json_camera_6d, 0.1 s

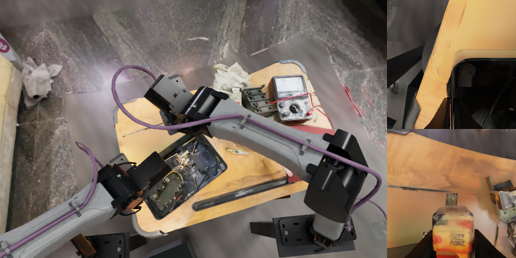R -39 -39 720, -18 -7 98, 90 -40 14, 30. L -154 166 727, -10 19 98, 80 -57 19, 3. Camera 798, 0 -33 -95
{"right": {"position": [-0.039, -0.039, 0.720], "rotation": [-0.386, -0.912, -0.138, 0.904, -0.403, 0.141], "gripper": 0.030}, "left": {"position": [-0.154, 0.166, 0.727], "rotation": [-0.593, -0.799, 0.098, 0.799, -0.569, 0.194], "gripper": 0.003}}

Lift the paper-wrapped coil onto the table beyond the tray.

{"right": {"position": [-0.048, -0.071, 0.724], "rotation": [-0.321, -0.936, -0.143, 0.935, -0.337, 0.109], "gripper": 0.025}, "left": {"position": [-0.156, 0.169, 0.733], "rotation": [-0.601, -0.794, 0.096, 0.793, -0.576, 0.198], "gripper": 0.000}}
